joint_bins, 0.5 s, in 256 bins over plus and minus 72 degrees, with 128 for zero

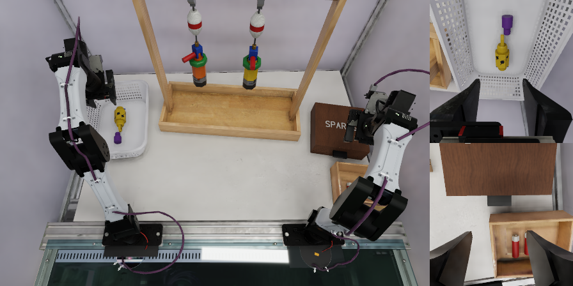R joints -32 77 72 -54 -11 -18, 271 -447 180, 52 -10 -85, -19 -98 0, 65. L joints 15 117 125 -76 2 5, 416 415 209, 37 7 -93, -18 98 0, 68. Camera -180 3 948, 50 2 -87, 0 -100 -2

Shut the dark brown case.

done
